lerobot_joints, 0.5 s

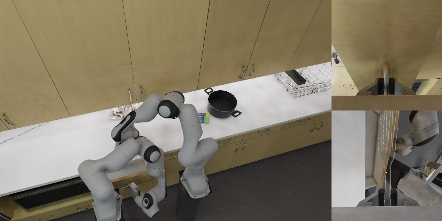R joints 12 34 42 -129 43 145 143, 232 177 90, -56 43 -71, -82 -20 53, 10. L joints -64 79 -23 -126 76 75 -70, 111 145 -115, 88 47 -5, -6 1 -100, 8. Camera -616 84 1541, 62 -18 -76, -28 -96 0
{"right_j1.pos": 12.4, "right_j2.pos": 34.0, "right_j3.pos": 41.7, "right_j4.pos": -128.8, "right_j5.pos": 43.0, "right_j6.pos": 144.8, "right_j7.pos": 142.6, "right_grip.pos": 13, "left_j1.pos": -63.6, "left_j2.pos": 78.7, "left_j3.pos": -22.9, "left_j4.pos": -126.3, "left_j5.pos": 76.1, "left_j6.pos": 75.2, "left_j7.pos": -70.4, "left_grip.pos": 10}

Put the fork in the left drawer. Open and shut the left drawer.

{"right_j1.pos": 20.1, "right_j2.pos": 44.3, "right_j3.pos": 39.4, "right_j4.pos": -120.2, "right_j5.pos": 41.6, "right_j6.pos": 147.1, "right_j7.pos": 142.5, "right_grip.pos": 0, "left_j1.pos": -63.6, "left_j2.pos": 78.7, "left_j3.pos": -22.8, "left_j4.pos": -126.3, "left_j5.pos": 76.1, "left_j6.pos": 75.2, "left_j7.pos": -70.4, "left_grip.pos": 0}
